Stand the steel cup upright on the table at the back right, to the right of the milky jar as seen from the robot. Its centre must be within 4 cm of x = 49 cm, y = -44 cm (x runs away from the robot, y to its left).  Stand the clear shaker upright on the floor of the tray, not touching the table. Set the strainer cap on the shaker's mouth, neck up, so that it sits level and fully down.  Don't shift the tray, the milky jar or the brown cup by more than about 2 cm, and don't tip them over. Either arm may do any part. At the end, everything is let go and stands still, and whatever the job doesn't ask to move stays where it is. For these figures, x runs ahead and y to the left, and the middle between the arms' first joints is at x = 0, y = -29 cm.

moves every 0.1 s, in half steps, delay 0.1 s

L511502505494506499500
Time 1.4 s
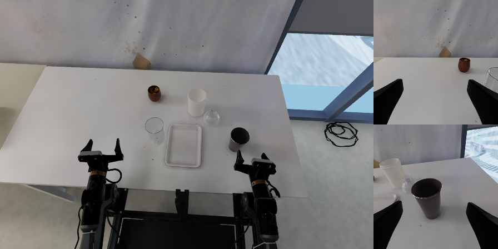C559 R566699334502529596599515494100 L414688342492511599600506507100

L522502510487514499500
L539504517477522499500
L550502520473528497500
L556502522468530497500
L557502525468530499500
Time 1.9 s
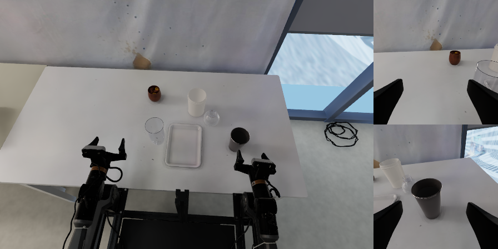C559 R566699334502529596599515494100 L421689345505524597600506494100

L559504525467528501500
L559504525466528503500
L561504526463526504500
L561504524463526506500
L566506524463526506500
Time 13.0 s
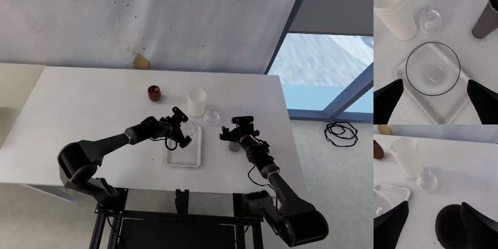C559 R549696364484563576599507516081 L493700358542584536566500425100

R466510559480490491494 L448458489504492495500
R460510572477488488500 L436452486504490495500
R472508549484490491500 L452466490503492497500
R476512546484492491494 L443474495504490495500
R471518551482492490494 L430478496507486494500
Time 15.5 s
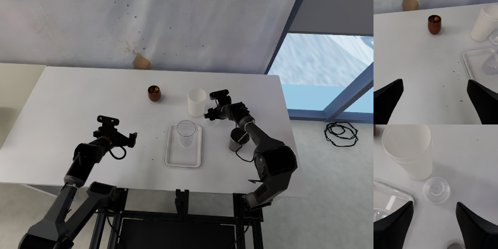C559 R535704388484584552596501528066 L433687352517570570597500476100

L480496500503492499500
L487496501503494499500
L494494499
L498496499
L498496499
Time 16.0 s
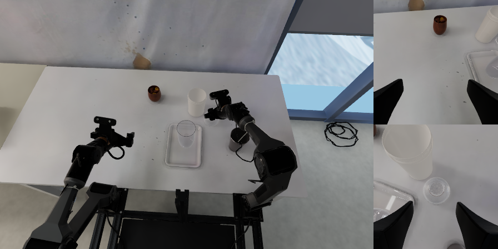C559 R535704388484584552596501528066 L430687352514569571598500480100

L498496499
hold
hold
hold
hold
R497524518
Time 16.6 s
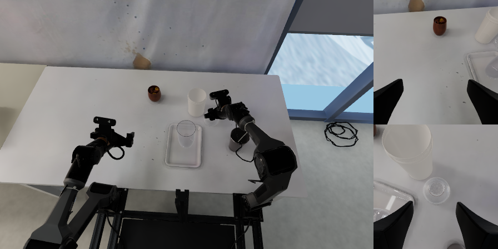C559 R535704388484584552596501528066 L430687351515568571598500480100

R494548534
R495542533
R494540534
R493534536
R494534539506504502500
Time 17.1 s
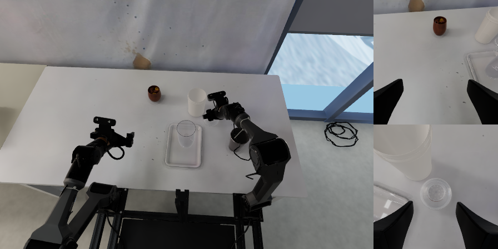C559 R534713393484585550596500529066 L430687351515568571598500480100

R494532534506504502500
R495520526503504503500
R497514523
R496512520
R497512518
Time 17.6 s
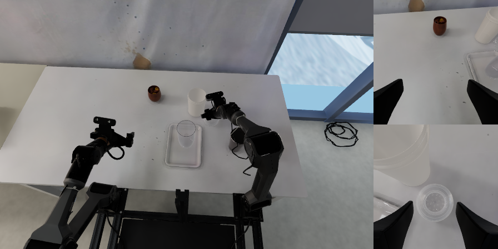C559 R533720398485585551596500529066 L430687351515568571598500480100

R497510516503504503500
R497510516503504503500
R499508517505504504500
R497506516
R499502513
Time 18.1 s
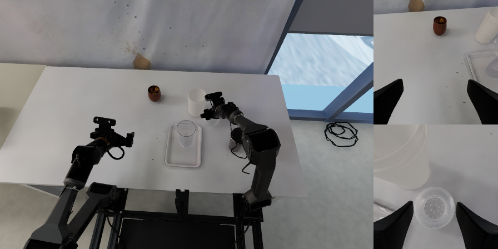C559 R532723400485585551596500529066 L430687351515568571598500480100

R500498509
R501496507503502503494
R501496507503502503494
R499496506503502503488
R500498504502502501488
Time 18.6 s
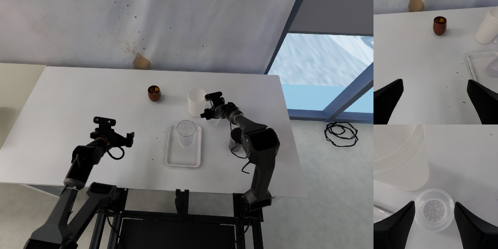C559 R532723401484584552596500528058 L430687351515568571598500480100

R498500504502502501488
R499500502500502500488
R500500500500500500488
R500500500500500500488
R501500498500500500488
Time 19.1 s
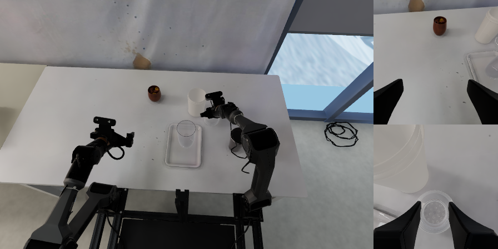C559 R532723402484584552596501527040 L430687351515568571598500480100

R501500498500500500494
R501474498500500500494
R501446498500500500494
R505412489500500500504
R511384481
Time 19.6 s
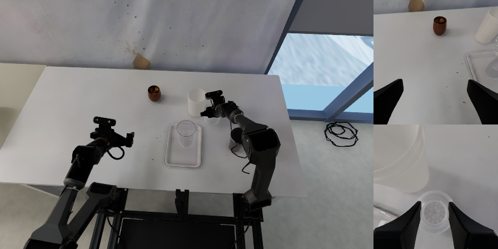C559 R532720401484584552596501527040 L430687351515568571598500480100

R521380461500502500500
R533384444498504499500
R535392428
R536396422498504499500
R527400413
